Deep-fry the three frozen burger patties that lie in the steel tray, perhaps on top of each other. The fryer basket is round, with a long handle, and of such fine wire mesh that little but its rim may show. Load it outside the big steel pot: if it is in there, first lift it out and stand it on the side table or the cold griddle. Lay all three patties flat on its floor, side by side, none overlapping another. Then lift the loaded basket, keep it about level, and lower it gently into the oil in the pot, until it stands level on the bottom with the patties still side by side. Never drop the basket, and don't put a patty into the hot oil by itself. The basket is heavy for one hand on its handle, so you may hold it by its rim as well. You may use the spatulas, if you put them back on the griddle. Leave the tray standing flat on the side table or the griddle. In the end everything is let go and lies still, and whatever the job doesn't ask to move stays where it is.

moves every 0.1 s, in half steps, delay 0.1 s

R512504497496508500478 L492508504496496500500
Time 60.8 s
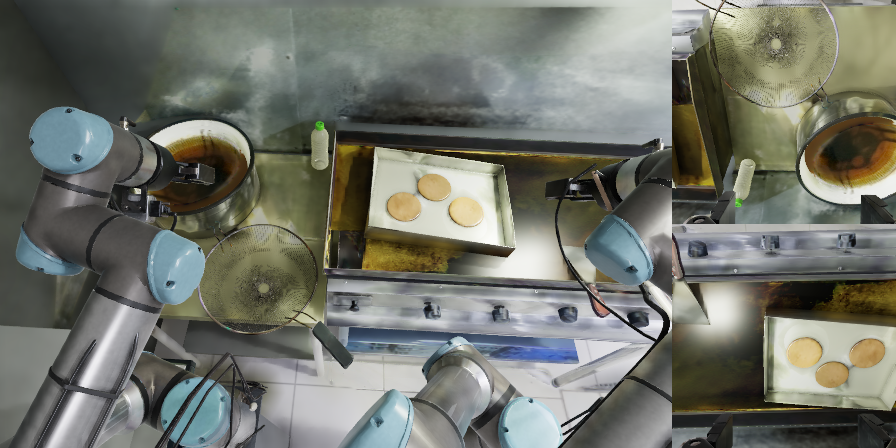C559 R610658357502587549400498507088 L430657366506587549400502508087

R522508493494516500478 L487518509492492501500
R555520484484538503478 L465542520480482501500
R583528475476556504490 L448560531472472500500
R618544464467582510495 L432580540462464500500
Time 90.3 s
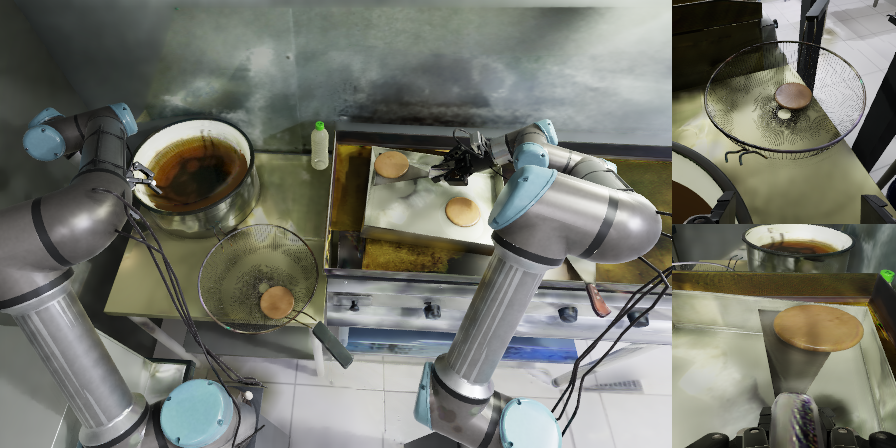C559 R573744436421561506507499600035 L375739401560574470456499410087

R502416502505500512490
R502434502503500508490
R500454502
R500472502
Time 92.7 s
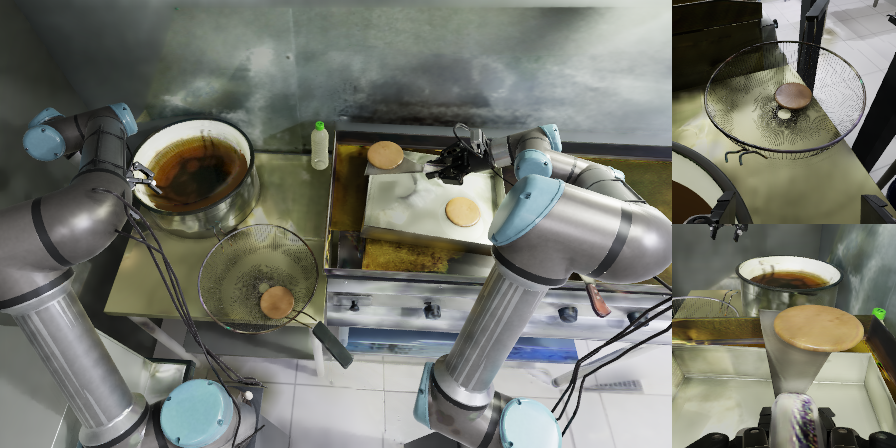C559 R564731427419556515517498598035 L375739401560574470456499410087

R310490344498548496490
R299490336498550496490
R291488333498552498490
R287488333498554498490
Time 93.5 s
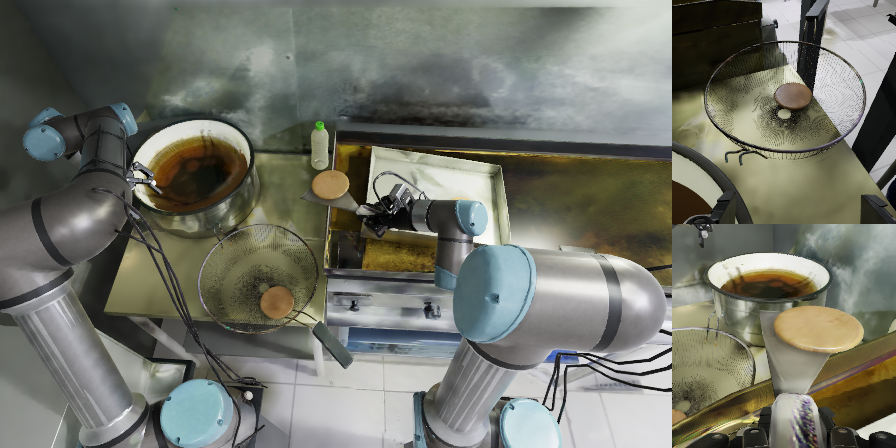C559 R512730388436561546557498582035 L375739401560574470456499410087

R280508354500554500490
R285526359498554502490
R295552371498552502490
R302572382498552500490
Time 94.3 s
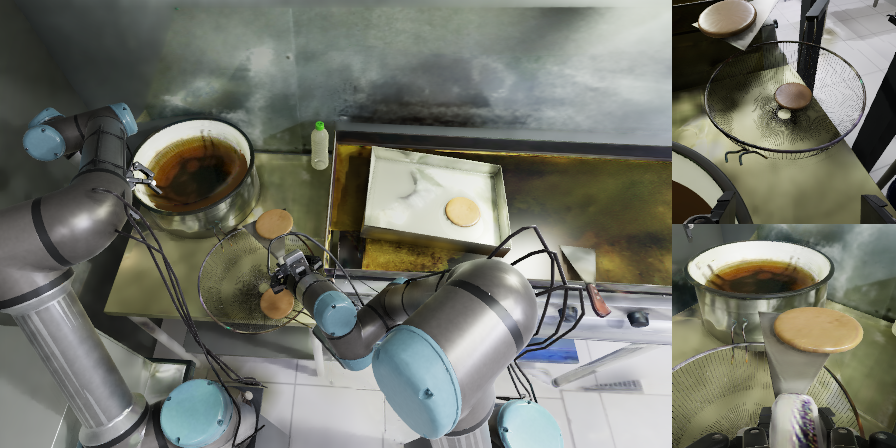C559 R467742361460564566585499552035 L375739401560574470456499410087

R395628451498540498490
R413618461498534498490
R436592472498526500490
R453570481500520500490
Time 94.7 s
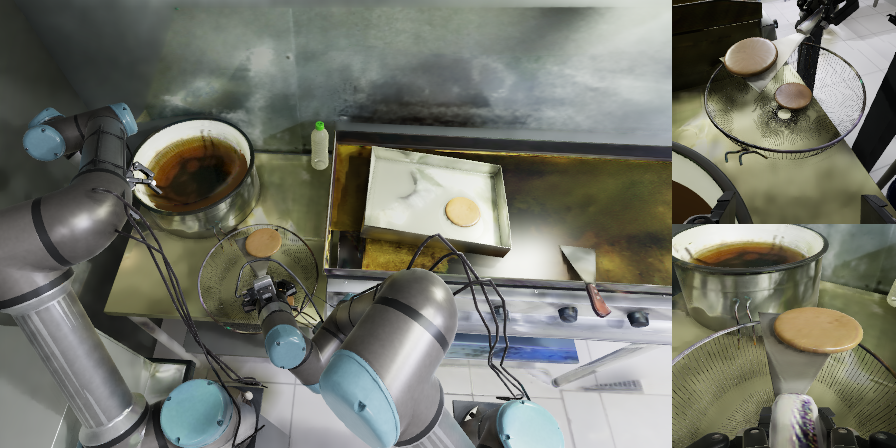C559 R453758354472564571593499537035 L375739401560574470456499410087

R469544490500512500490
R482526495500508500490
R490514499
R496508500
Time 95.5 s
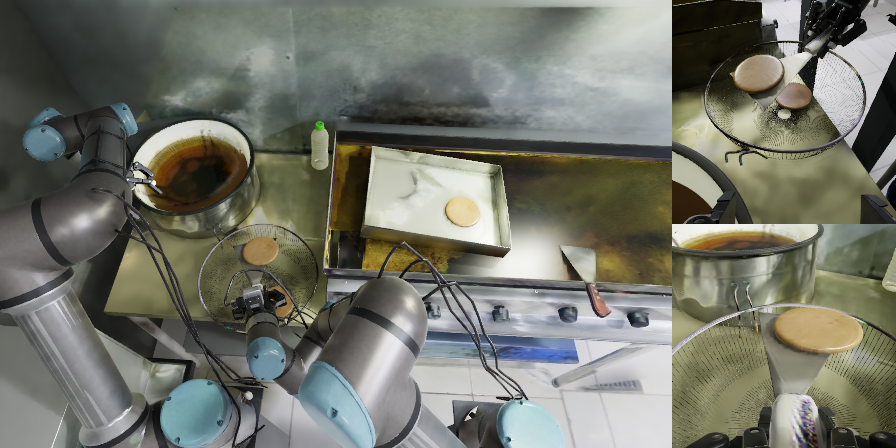C559 R448765352477565573595499530035 L375739401560574470456499410087

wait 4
R500508500
R500518500
R498546500
R496568500498500500490
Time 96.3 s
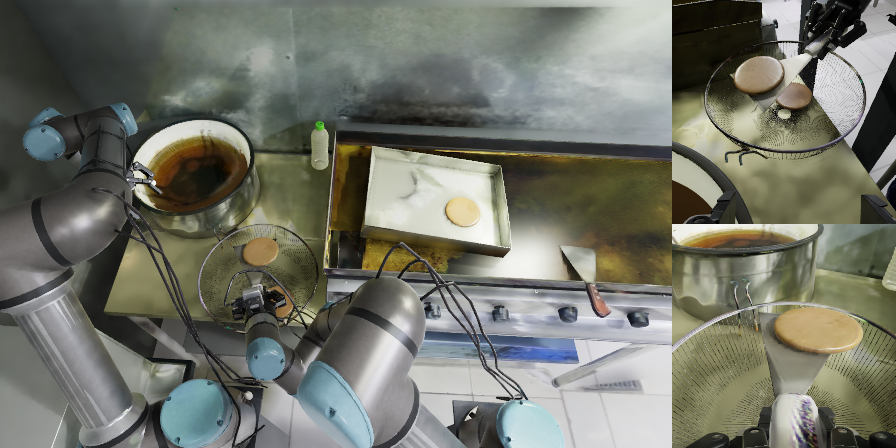C559 R448766352478565573595499530035 L375739401560574470456499410087

R494582502486500497490
R494588504476500496490
R495574512461500492490
R495558520451500489490
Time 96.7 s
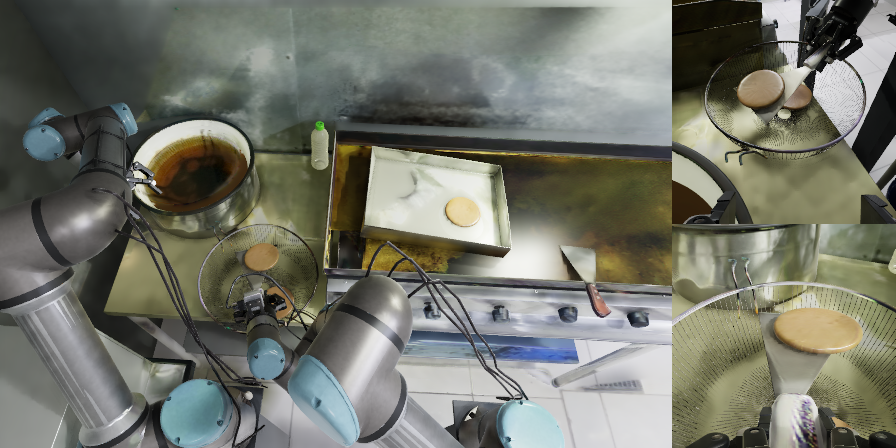C559 R447775352478568570595499531035 L375739401560574470456499410087

R495540522449500489490
R495524522449500491490
R500504504453500491490
R503486488457500493490
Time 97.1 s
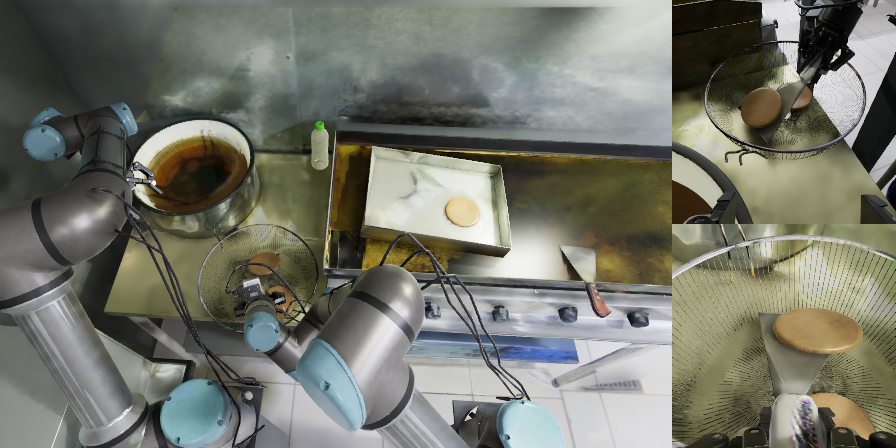C559 R447781355482582554595501531035 L375739401560574470456499410087

R508476463466500494490
R512470443472500494490
R516468429474500496490
R519470417476500496490
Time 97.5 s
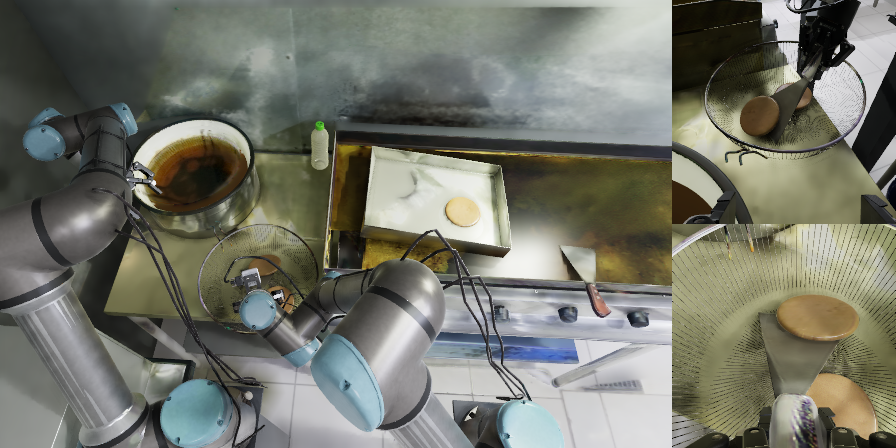C559 R448779350484590540595503530035 L375739401560574470456499410087

R518456411478500495490
R520444411478500495490
R515404427484500497490
R512368443490500499490
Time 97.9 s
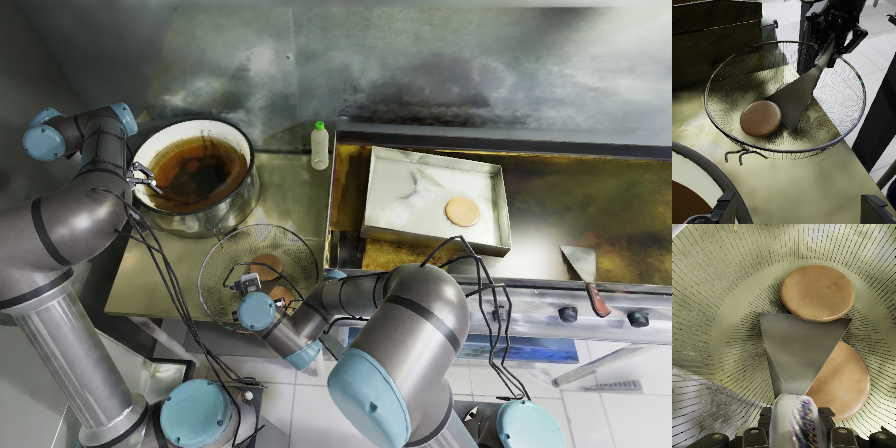C559 R450773340486594531595504530035 L375739401560574470456499410087

R510320463
R507284478
R528260492500494500490
R546244501502486500490
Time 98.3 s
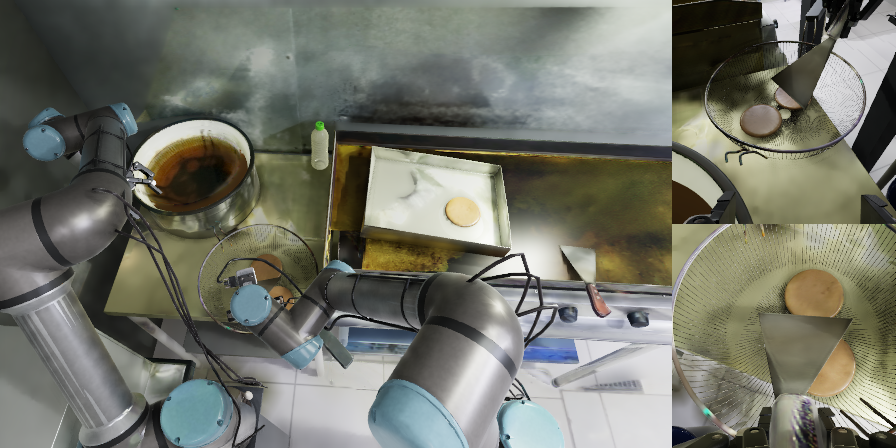C559 R451752336487595529595504530035 L375739401560574470456499410087

R599252514504476502490
R644262525504470502490
R707306539506462502490
R756350550506458502490
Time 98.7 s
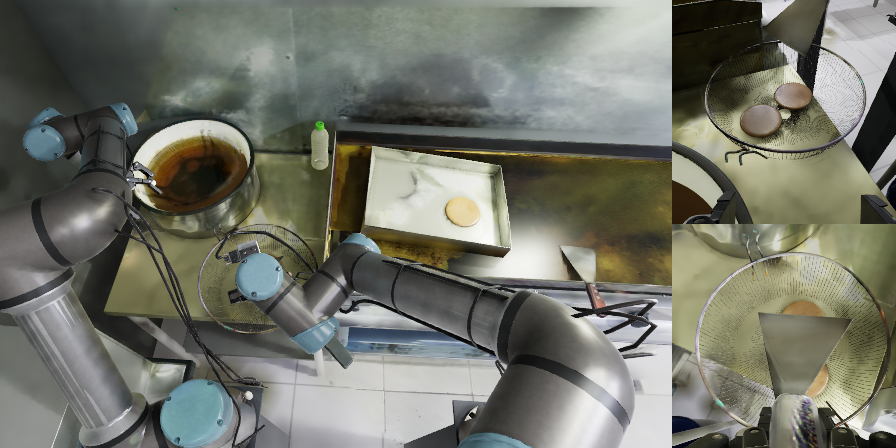C559 R463722339483594529592504540035 L375739401560574470456499410087

R796406561506452504490
R823448568508448503490
R837480575508444505490
R846498580508440505490
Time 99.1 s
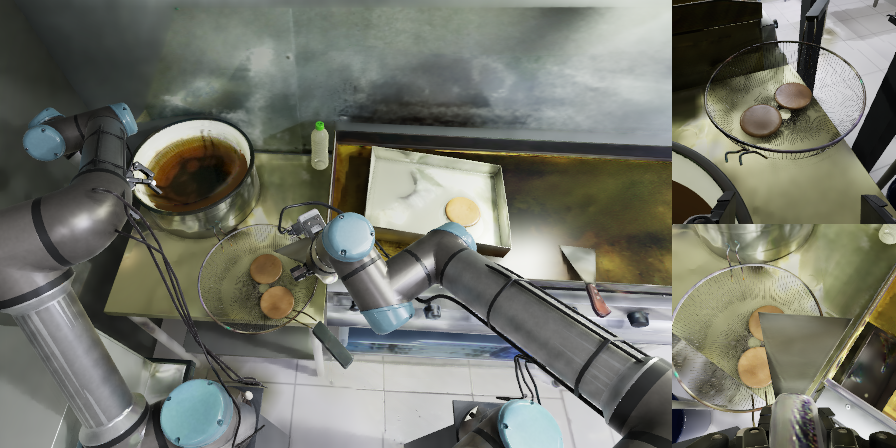C559 R500710348477593527582504557035 L375739401560574470456499410087

R846508586508438507490
R853510594509436509490
R861512603511434509490
R876512612511432511490
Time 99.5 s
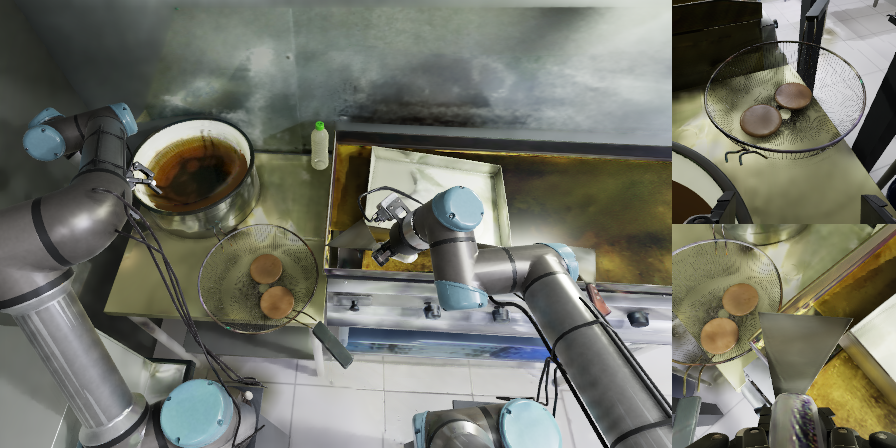C559 R532711356470593523569504573035 L375739401560574470456499410087

R888510620511430513490
R903508629511430513490
R909510632509430513490
R911512634509430515490
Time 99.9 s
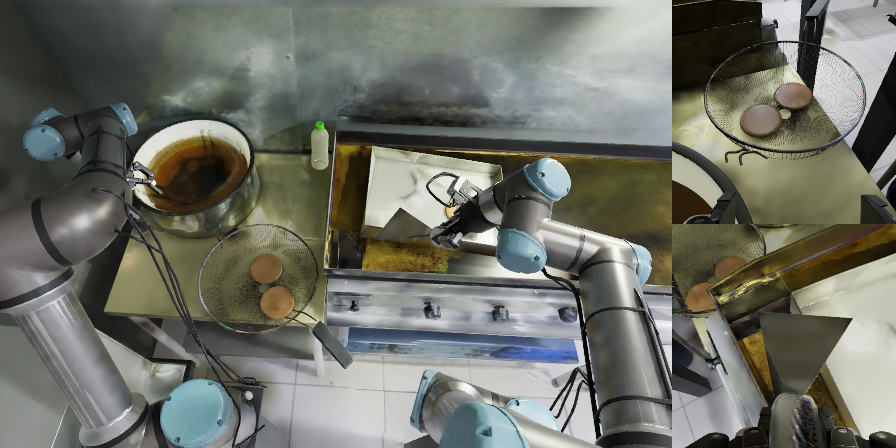C559 R573712371462591516547504588035 L375739401560574470456499410087

R897520629507436514490
R872526621507442514490
R823538602505452512490
R778546589504462508490
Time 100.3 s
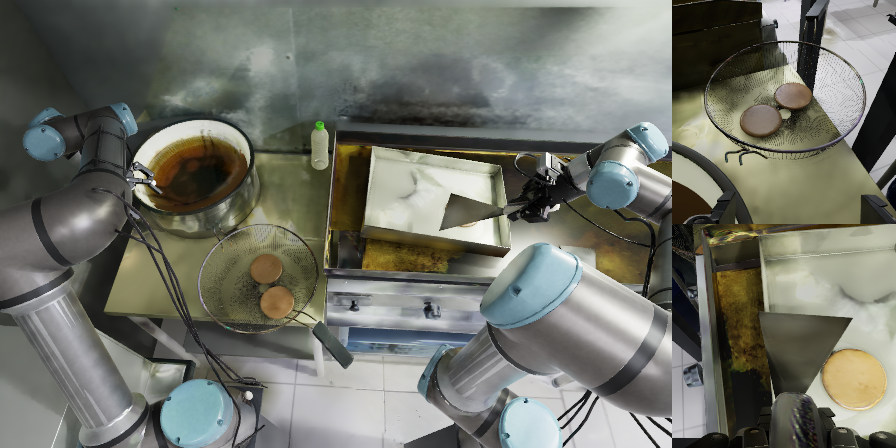C559 R619714387454589507522504597035 L375739401560574470456499410087

R723550570502470506490
R682550559502478504490
R633544542500484504490
R596536530500490502490
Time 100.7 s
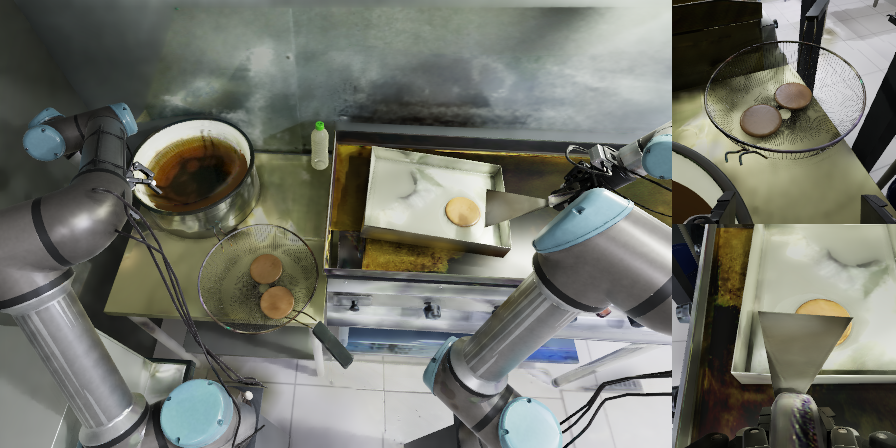C559 R643719394452588503511503599035 L375739401560574470456499410087

R559524518500494502490
R535514510
R518508505
R508504501
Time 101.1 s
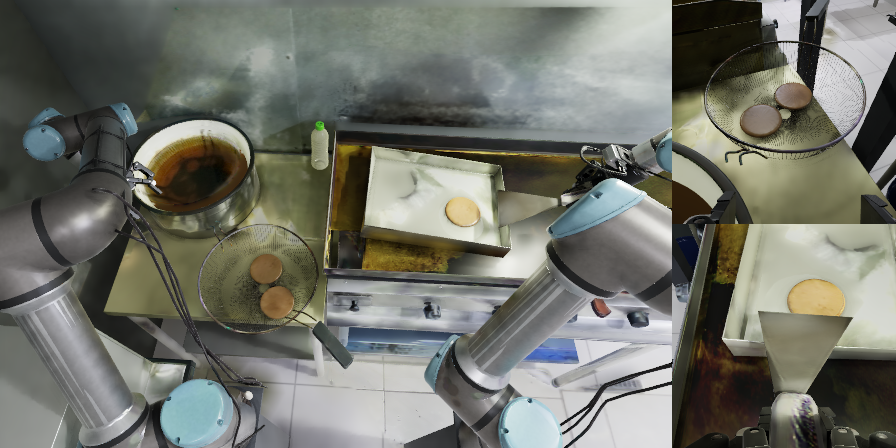C559 R652723397451587501508503600035 L375739401560574470456499410087

R504502502
hold
hold
hold
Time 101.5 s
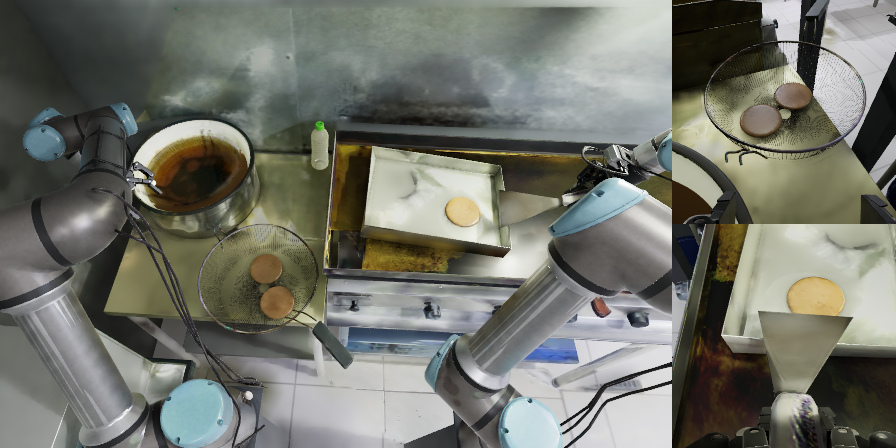C559 R653723398451587501507503600035 L375739401560574470456499410087

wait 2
R490500501499500492490
R480500503497500484490
R450506509494500462490
R425508515490500444490
R411518518488500437490
R405526520488500435490
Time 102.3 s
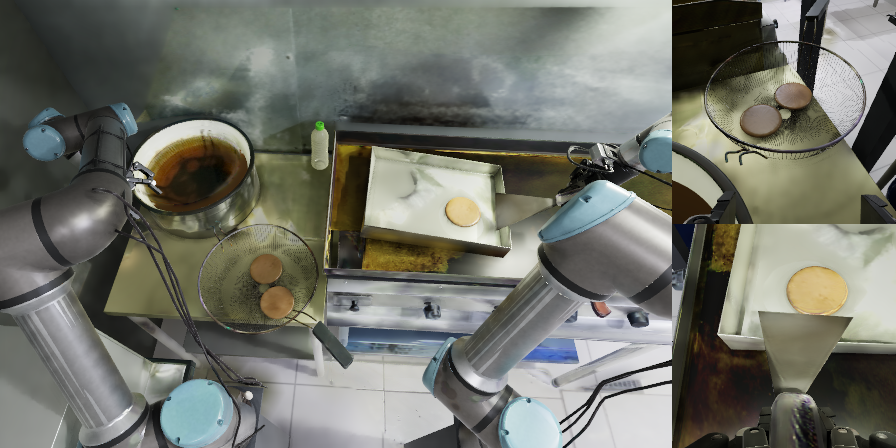C559 R648724399462593499508505600035 L375739401560574470456499410087

R425530515493500448490
R448534509496500464490
R462528506499500482490
R468522506500500494490
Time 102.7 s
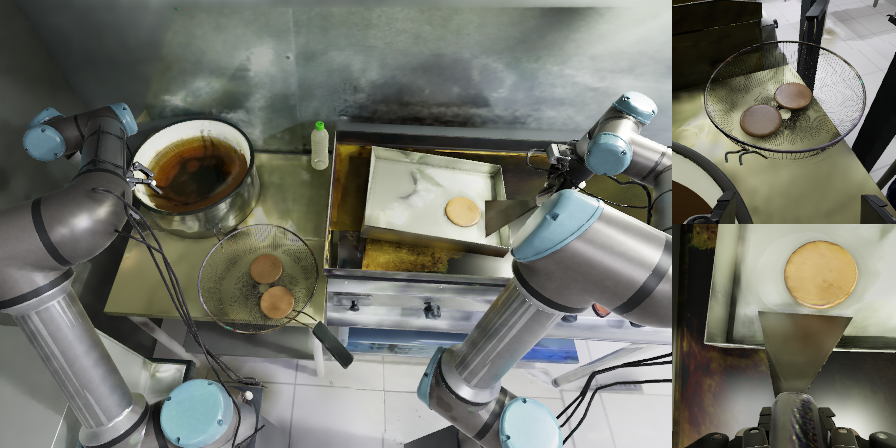C559 R639727400484599495509507599035 L375739401560574470456499410087

R456524507503500508490
R442528510503500520490
R425540513506500532490
R413550514507500542490
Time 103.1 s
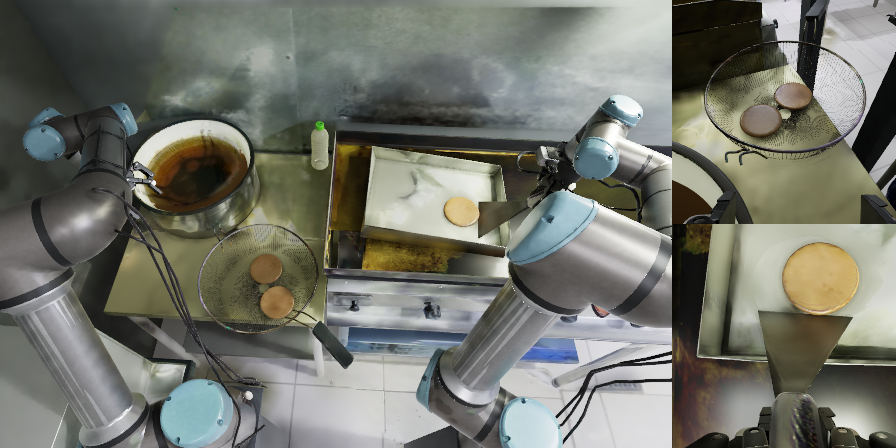C559 R634730401482598496509506599035 L375739401560574470456499410087

R401560516509500550490
R395564517509502554490
R389568517510502556490
R385572517510500558490
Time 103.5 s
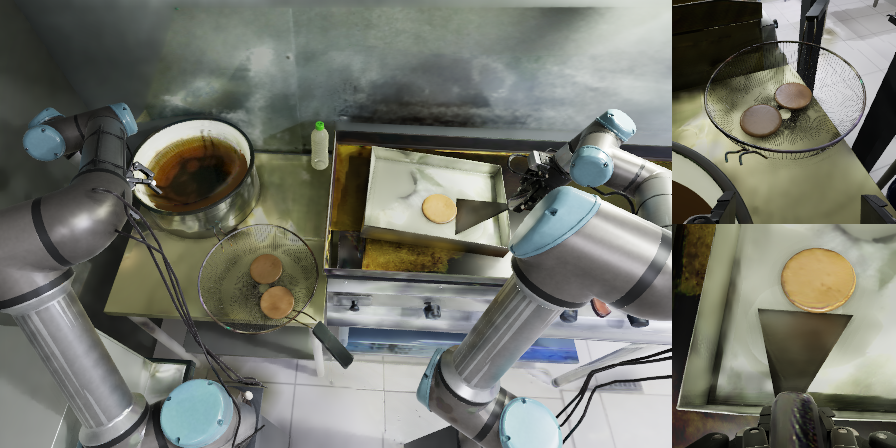C559 R622737404464593499508504600035 L375739401560574470456499410087

R379570520509500554490
R373566520507500550490
R367548522506500536490
R361532523504500524490
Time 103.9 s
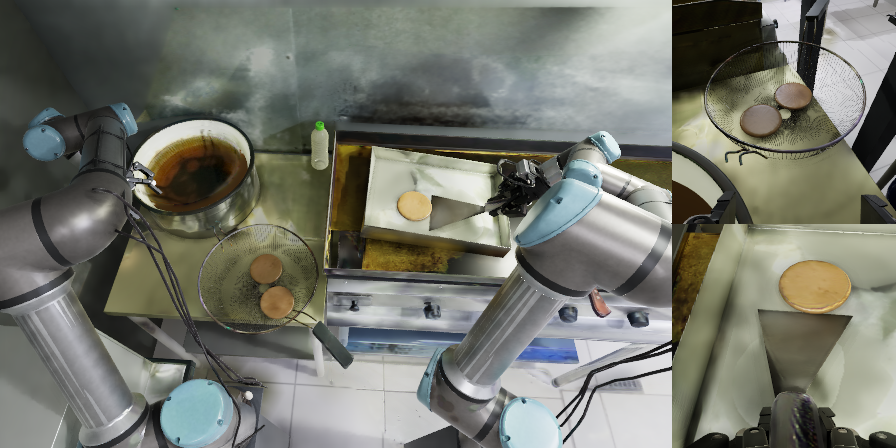C559 R608745406444583502507502600035 L375739401560574470456499410087

R373520520503500514490
R387512517500500506490
R407508516498500504490
R421506513496500502490
